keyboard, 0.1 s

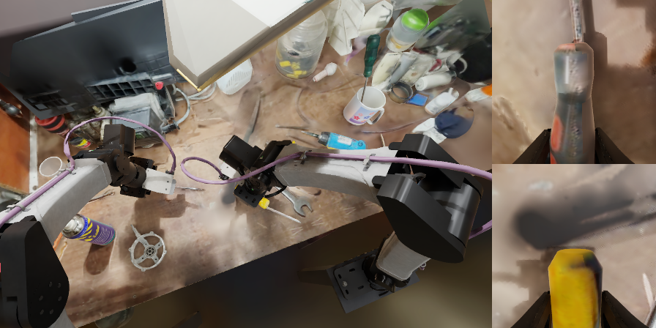R 6 655 210, -19 98 7, 53 4 85, 32. L -279 677 251, 4 98 21, -17 21 -96, 28. Camera 700, 0 91 41, 100 0 0

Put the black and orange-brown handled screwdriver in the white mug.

R> d7 r11 w4 e1 j2 x32 L> d9 s1 x28
